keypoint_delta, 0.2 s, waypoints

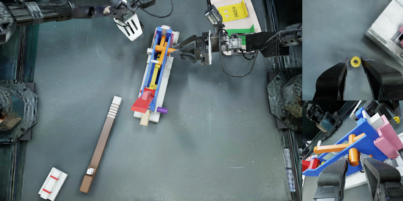R 62 749 335, -97 23 3, 18 65 74, 15. L -48 831 457, 40 89 21, 48 -1 -88, 16. Camera 874, -1 97 24, 100 1 0

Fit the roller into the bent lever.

R500500500503510511497490489 L494466502502495508514500476
